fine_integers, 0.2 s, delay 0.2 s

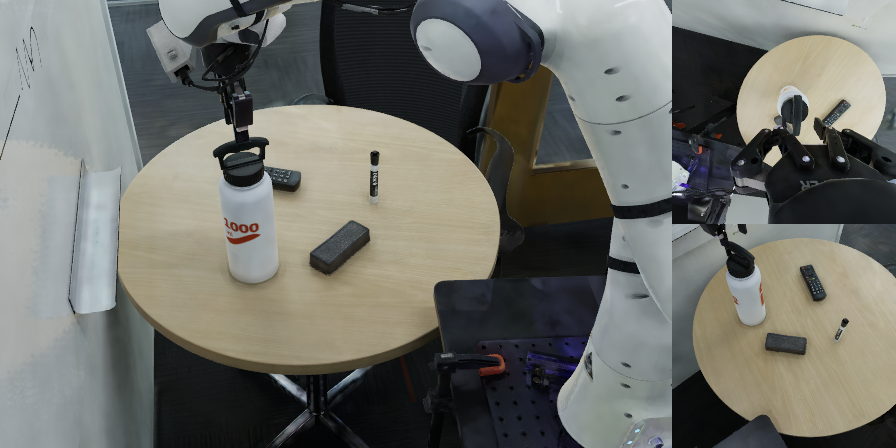R 433 502 310, 0 -1 -100, 95 31 0, 52. Camera -588 398 1010, 74 -4 -67, -6 -100 -1
43317,50216,30993,18354,25422,-142,5164

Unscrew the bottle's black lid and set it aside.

43213,49849,27325,18241,25564,-114,5165
